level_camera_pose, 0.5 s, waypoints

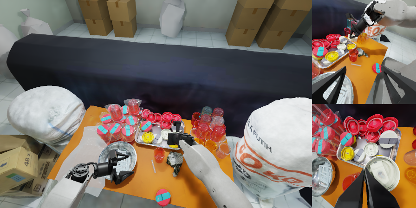R 87 796 418, -29 79 54, 96 27 12, 4. L -135 711 229, 87 38 30, 39 -19 -90, 89. Base. Camera 965, 0 75 66, 100 0 0
R522699354471579554596527512004 L466678307587538530539481410089 B500500500

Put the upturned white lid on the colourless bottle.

R522691343447560560582554518000 L473681309595526519525480405089 B500500501
